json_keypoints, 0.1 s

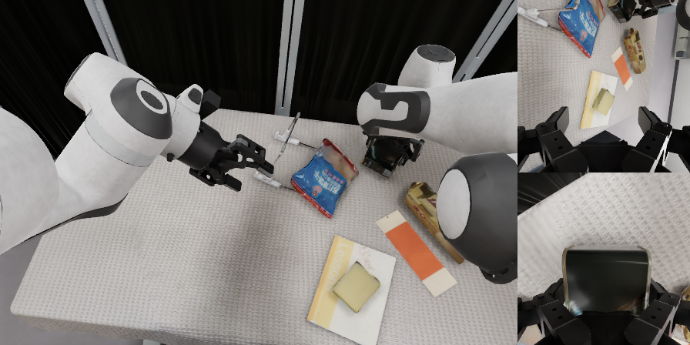R 680 -236 42, 0 0 -100, -52 -86 0, 85. L 431 80 255, 1 -71 -71, 2 -71 71, 79. Camera 85 25 831, 53 7 -85, 13 -99 0
{"right": {"points": [680.5, -236.0, 161.7, 707.1, -191.4, 41.5, 652.9, -281.1, 41.9]}, "left": {"points": [429.7, 165.3, 339.9, 431.9, 45.4, 290.0, 430.1, 115.4, 220.1]}}

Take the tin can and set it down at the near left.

{"right": {"points": [680.0, -236.0, 163.0, 707.0, -191.4, 42.8, 652.7, -281.2, 43.1]}, "left": {"points": [429.7, 165.2, 339.9, 432.1, 45.4, 290.0, 430.3, 115.4, 220.0]}}
